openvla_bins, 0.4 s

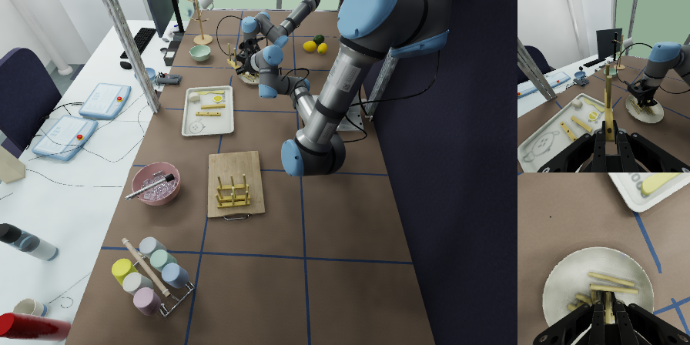R -43 -612 1630, 3 54 84, -89 -37 27, 16. L -83 -499 1281, -46 -16 87, 81 -48 33, 18. Camera 1015, -1 -57 -82

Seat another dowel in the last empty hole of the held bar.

127 128 127 128 128 128 0 128 128 128 128 128 128 1
